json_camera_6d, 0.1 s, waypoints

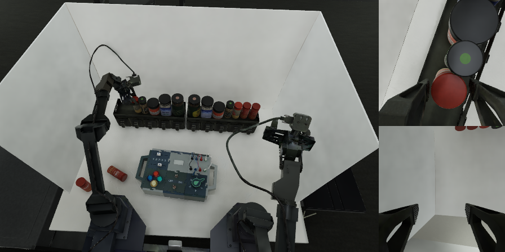R 344 -10 759, 29 -60 75, -95 -26 17, 66. L -296 -141 1171, 41 39 83, 27 82 -51, 52. Camera 1096, 0 -54 -84
{"right": {"position": [0.344, -0.010, 0.759], "rotation": [-0.093, 0.761, 0.642, -0.952, -0.257, 0.166], "gripper": 0.066}, "left": {"position": [-0.296, -0.141, 1.171], "rotation": [0.873, -0.432, -0.226, 0.271, 0.816, -0.511], "gripper": 0.052}}

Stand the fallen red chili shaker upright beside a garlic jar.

{"right": {"position": [0.345, -0.009, 0.759], "rotation": [-0.092, 0.761, 0.642, -0.951, -0.259, 0.170], "gripper": 0.067}, "left": {"position": [-0.312, -0.157, 1.132], "rotation": [0.874, -0.435, -0.218, 0.275, 0.811, -0.516], "gripper": 0.052}}
